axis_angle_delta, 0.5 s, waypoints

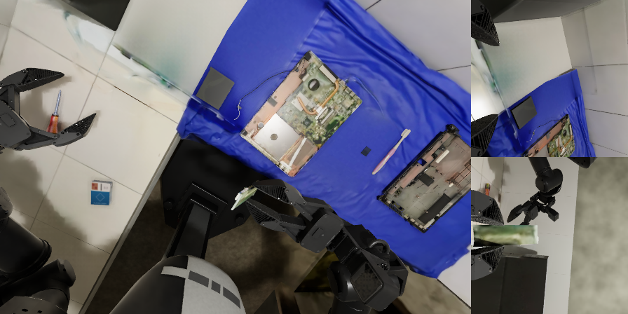R 318 40 366, -6 100 6, 100 5 8, 28. L 275 436 239, 75 -33 -58, -41 -91 -1, 92. Camera 433 153 709, -21 -14 -97, 54 -84 0

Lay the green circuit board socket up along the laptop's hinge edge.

right position: 0.0 0.1 0.1; rotation: 0.62 -0.53 0.58 0.2; gripper: 0.0
left position: 4.7 -9.5 1.8; rotation: -0.44 -0.40 -0.80 19.8
